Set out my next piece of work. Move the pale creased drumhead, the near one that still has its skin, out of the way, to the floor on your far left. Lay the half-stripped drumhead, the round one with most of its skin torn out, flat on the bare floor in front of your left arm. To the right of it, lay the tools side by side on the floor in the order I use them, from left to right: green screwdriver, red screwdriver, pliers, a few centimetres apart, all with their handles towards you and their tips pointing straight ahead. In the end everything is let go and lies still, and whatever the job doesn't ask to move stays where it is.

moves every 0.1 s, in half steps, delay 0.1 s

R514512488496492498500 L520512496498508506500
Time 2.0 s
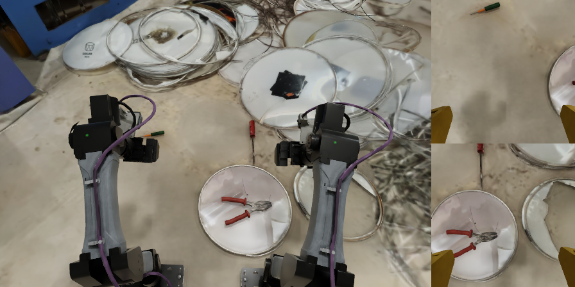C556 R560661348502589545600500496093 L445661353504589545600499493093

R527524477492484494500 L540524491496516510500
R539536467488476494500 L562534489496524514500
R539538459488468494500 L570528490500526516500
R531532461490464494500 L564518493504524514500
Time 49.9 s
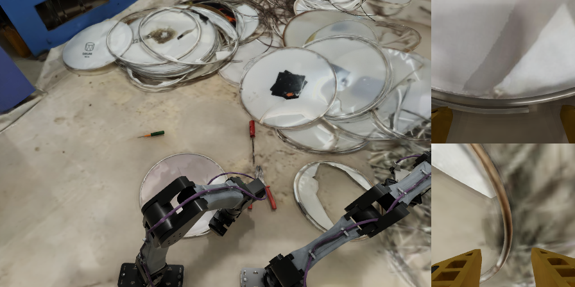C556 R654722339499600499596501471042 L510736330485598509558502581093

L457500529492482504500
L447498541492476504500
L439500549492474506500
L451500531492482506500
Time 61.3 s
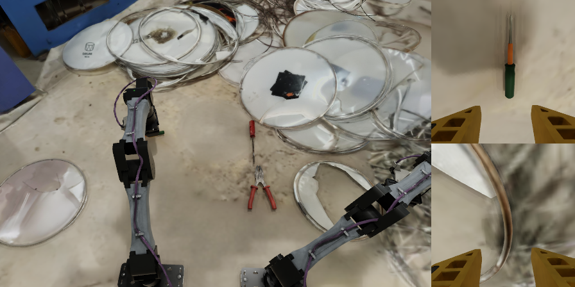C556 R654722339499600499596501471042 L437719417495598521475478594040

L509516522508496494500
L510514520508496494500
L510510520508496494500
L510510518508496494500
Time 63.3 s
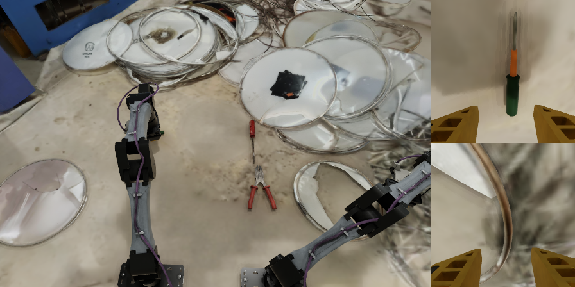C556 R654722339499600499596501471042 L437728419495598520474479594045

L515532530510498494500
L515530528508498494500
L515526528508498494500
L517524530510498494500
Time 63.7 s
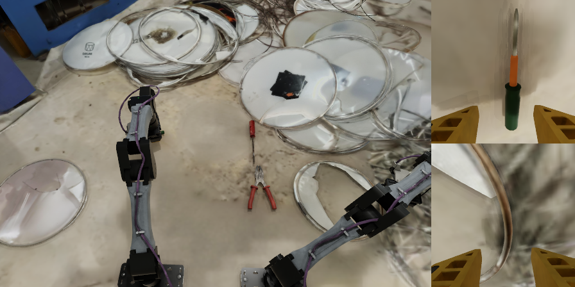C556 R654722339499600499596501471042 L437733420495598520474480594045

L517516534512498494500
L517508536514498496500
L517510538516498496500
L517510534514498494480
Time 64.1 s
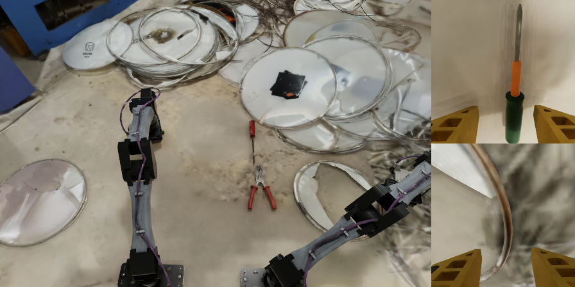C556 R654722339499600499596501471042 L437736421495598520474480594045

L515512530512498494480
L515510524510498494490
L515508524510498494500
L515508524510496494500
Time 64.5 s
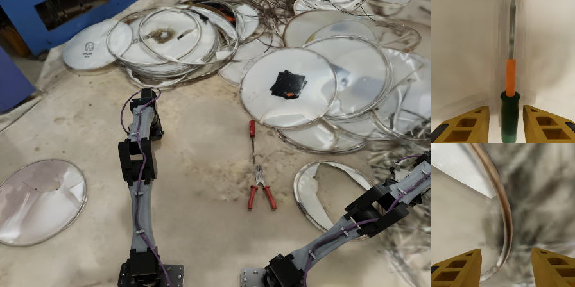C556 R654722339499600499596501471042 L437736422495598521474479594025

L515508524510496494500
L515506524510498494475
L515506524510498494475
L515506522510498494486
L515506522510498494486
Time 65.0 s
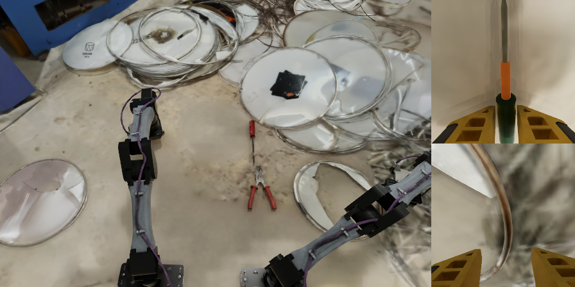C556 R654722339499600499596501471042 L437736422495598521474478594015

L515506522510498494486
L515506522510498494490
L515506522510498494490
L513506522508498496490
L514506512504500496490
L510506506
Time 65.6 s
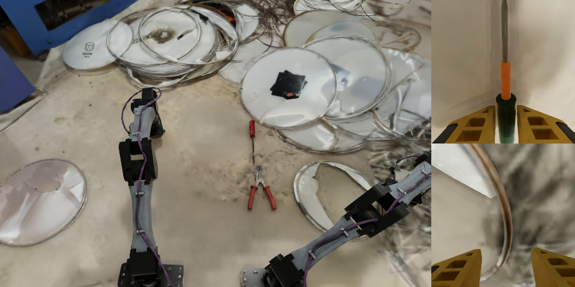C556 R654722339499600499596501471042 L438736424495597524473475593015

L508504504
L508504506
L508504506
L508504504
L508504504
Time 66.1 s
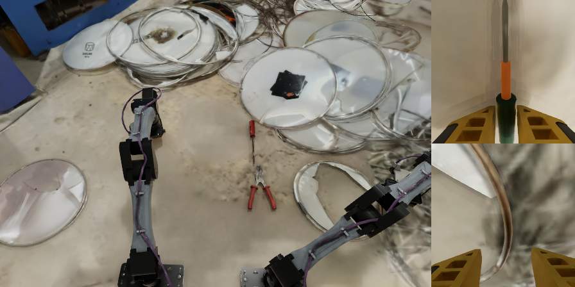C556 R654722339499600499596501471042 L438736425495597524473475593014

L508506502
L508504504
L508504504
L508504504
L508504504
L508478488498500496490
L509452472494500496490
L513422452490504498490
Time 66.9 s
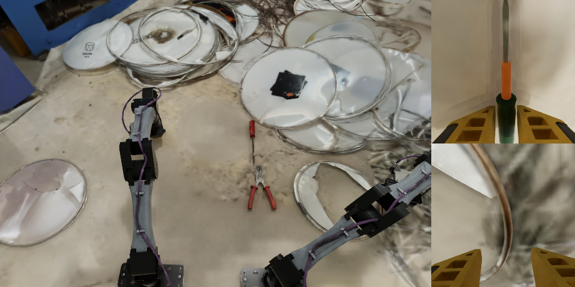C556 R654722339499600499596501471041 L438736425495597525472475593014

L519394436486508498490
L536396429490522500490
L545400435498536502490
L556416433502548502490
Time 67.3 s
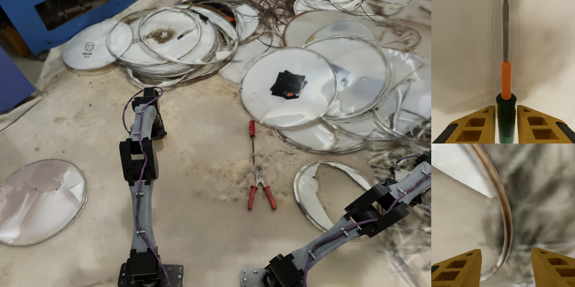C556 R654722339499600499596501471041 L441733418497599517476483596015

L557430443506554502490
L557444447506558502490
L557446449508558502490
L555444449510558500490
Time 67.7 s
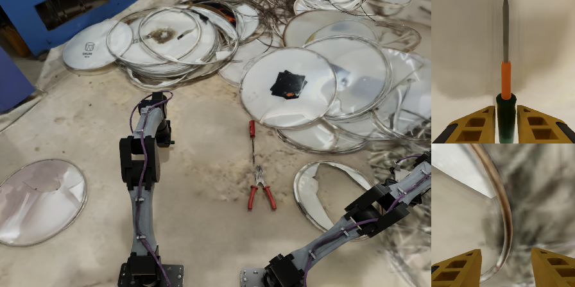C556 R654722339499600499596501471041 L451730406501599510499490599015

L557442449510560500490
L555440449510560498490
L555444449510560498490
L557448445510560496490
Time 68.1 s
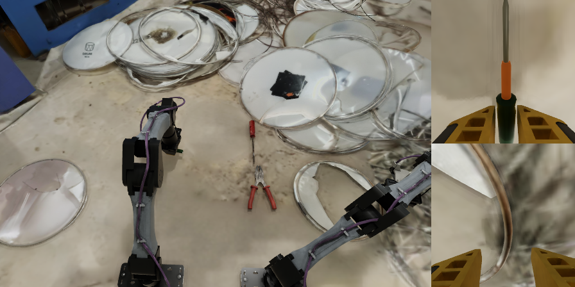C556 R654722339499600499596501471041 L461729397504600507526492596015

L557452443510560496490
L557452443510560496490
L557452443510558494490
L555454443510558492490
